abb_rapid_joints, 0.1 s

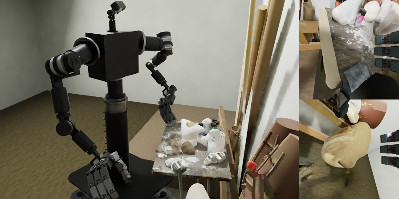R joints 105 -70 -124 -34 96 -93 -15, 525 -480 96, 62 16 -77, -17 98 8, 114, tips -112 -40 144, -161 -173 131, -137 -196 130, -110 -215 123. L joints -21 -74 -125 97 -134 -78 -14, 163 368 45, 34 28 -90, 84 -51 16, 93, tips -112 47 142, -143 154 136, -117 174 136, -92 193 129. Torso joints 55. Base. Head 28 52. Camera 1297 -1178 895, -61 71 -34, 76 65 0
T_ROB_R: MoveAbsJ [105.1,-69.8,-124.1,-33.5,95.6,-93.0,-15.1], vmax, fine, tool0;
T_ROB_R: g_MoveTo 114.0;
T_ROB_R: Set_thumb [-111.8,-40.3,144.2];
T_ROB_R: Set_index [-160.9,-173.0,130.9];
T_ROB_R: Set_middle [-136.6,-196.1,130.5];
T_ROB_R: Set_ring [-110.2,-215.4,122.5];
T_ROB_L: MoveAbsJ [-20.7,-74.4,-124.7,97.2,-133.8,-78.1,-14.2], vmax, fine, tool0;
T_ROB_L: g_MoveTo 92.9;
T_ROB_L: Set_thumb [-111.7,47.0,141.8];
T_ROB_L: Set_index [-143.0,154.1,136.0];
T_ROB_L: Set_middle [-117.3,174.2,136.0];
T_ROB_L: Set_ring [-91.8,193.1,128.6];
Set_torso [55.0];
Set_base [0.0,0.0,0.0];
Set_head [28.0,51.9];

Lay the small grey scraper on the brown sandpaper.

T_ROB_R: Set_index [-160.8,-172.8,131.0];
T_ROB_R: Set_ring [-110.2,-215.5,122.5];
T_ROB_L: MoveAbsJ [-22.1,-74.1,-123.9,94.7,-133.7,-78.2,-13.0], vmax, fine, tool0;
T_ROB_L: g_MoveTo 95.7;
T_ROB_L: Set_index [-146.1,157.6,135.1];
T_ROB_L: Set_middle [-119.8,177.3,135.5];
T_ROB_L: Set_ring [-94.1,196.1,128.0];
Set_base [-0.1,0.1,0.0];
Set_head [27.9,51.9];
